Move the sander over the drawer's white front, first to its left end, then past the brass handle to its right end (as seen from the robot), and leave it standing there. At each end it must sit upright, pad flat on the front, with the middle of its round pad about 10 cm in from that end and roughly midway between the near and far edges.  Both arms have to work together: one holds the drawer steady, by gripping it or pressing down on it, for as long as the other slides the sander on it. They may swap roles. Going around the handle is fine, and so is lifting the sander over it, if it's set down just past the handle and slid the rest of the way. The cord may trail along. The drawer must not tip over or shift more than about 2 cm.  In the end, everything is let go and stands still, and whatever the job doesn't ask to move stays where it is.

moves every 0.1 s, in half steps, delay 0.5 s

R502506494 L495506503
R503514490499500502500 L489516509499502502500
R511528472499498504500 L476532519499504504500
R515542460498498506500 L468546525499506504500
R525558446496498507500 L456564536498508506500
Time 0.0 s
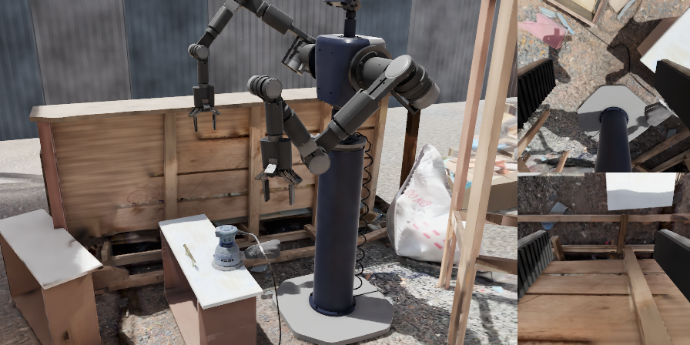C520 R441641758499600500407499464074e482496797 L515646571508600499412508548074e546622606

R532568435498498509500 L445578543496510507500
R539578423498494509500 L441592557495514509500e549550523
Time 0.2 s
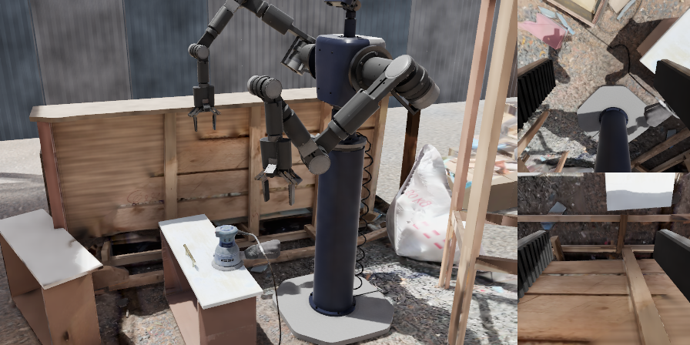C520 R441641757498600500407498464074e482496796 L514646571508600498412508548074e546622606

R540584419497494510500 L438600563495514512500e559556514
R543586419497494510500 L450600565492518512500
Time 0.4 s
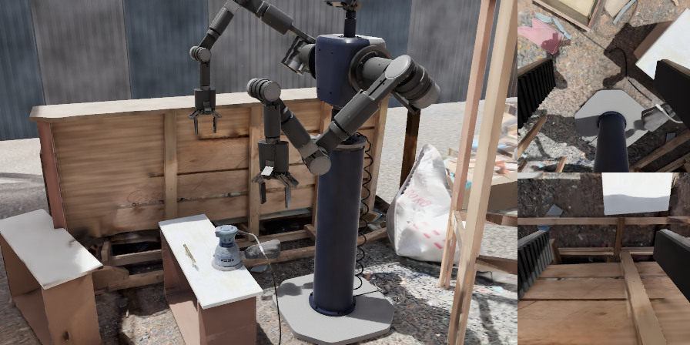C520 R442644753496600499407496464074e481497793 L511649572505600497413506549074e547624608

R543586419498494509500 L457596569491518513500
R537588429497494510500 L461590580490520515500e574552515
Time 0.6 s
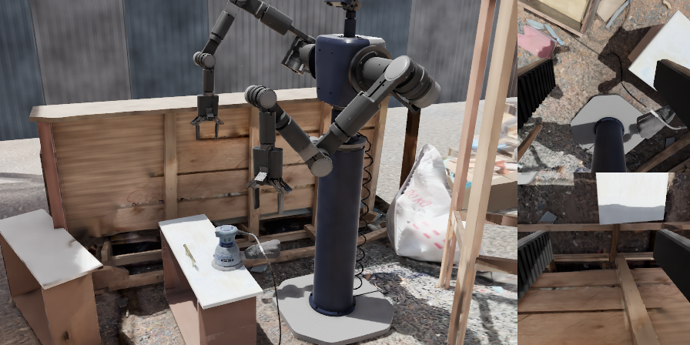C520 R444650746492600497407492464074e480499787 L505656575502600495414504552074e550627612

R534592442495492512500 L467584588489522517500e578550498
R527596465497492513500 L473572590486528520500
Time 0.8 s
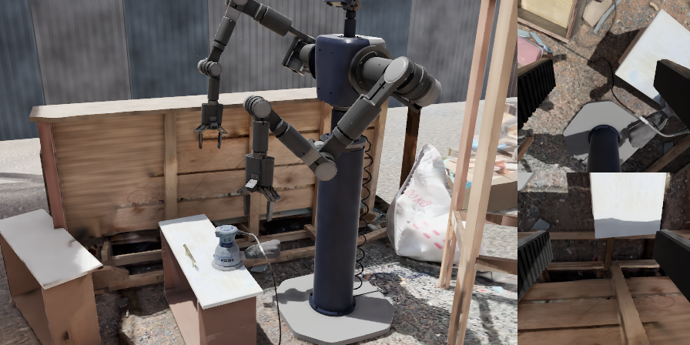C520 R448658737488599495408487463074e479503777 L497665581496600493417501556074e555632615

R519598487497494513500 L475558597486528522500
R510602513495492515500 L483544612485530524500e583538492
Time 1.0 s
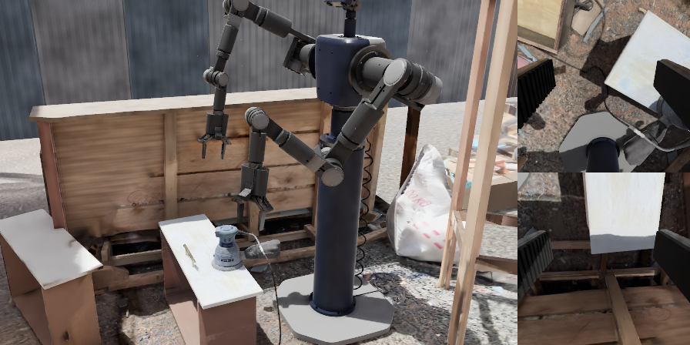C520 R452667728484598493409482462074e480508765 L491675587490599489421498561074e561638617

R504604535494492516500 L492530617482532527500e580532471
R501602548495494515500 L506518616478538531500
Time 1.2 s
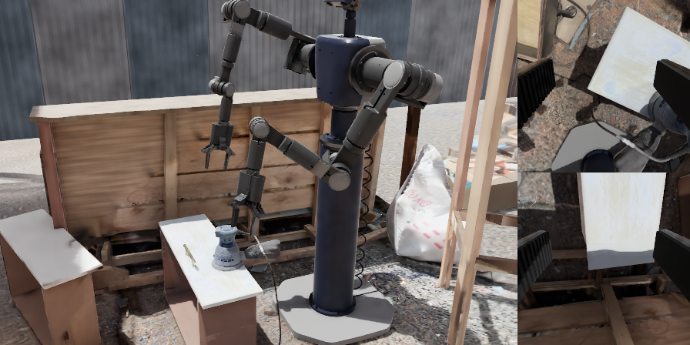C520 R455675720480597490411477461074e482515753 L485683596481597486426495567074e569643619

R500598552497494513500 L518512626477542533500
R501580545497496510500e471600512 L530512613478538531500
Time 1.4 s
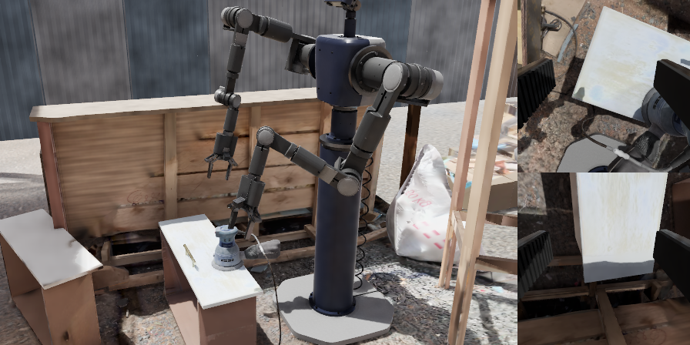C520 R456685717474596487413471460074e484523744 L481689605471594483434493575074e577647620

R504568538498496506500e460582532 L535512598481534528500
R504548529497502503500 L535512580486528522500
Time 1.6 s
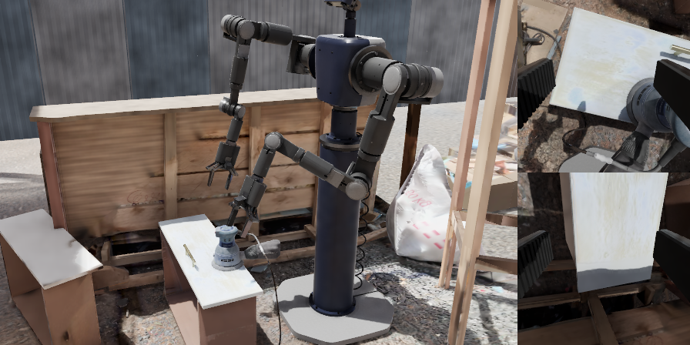C520 R455695718468593484416464459074e485533737 L478692617459589481443491582074e585651619

R502530520 L532510559487522518500e578504517
R503516508e470518532 L522508539491514511500e568502537
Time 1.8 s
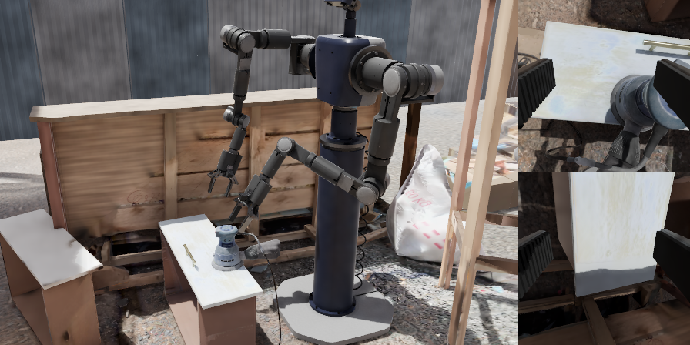C520 R454704723463591481419458459074e485545733 L478693629445581481457492590074e595654617

R502508504e465508541 L519512524496506505500
R502504504 L507506511
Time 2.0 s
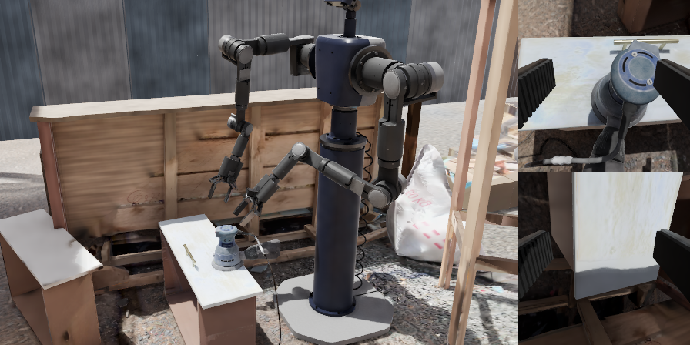C520 R454712727459589479422454457074e483555734 L480692641432571483470494595074e604656615

R502502504 L502504501e512500513
R502502501 Le508500515
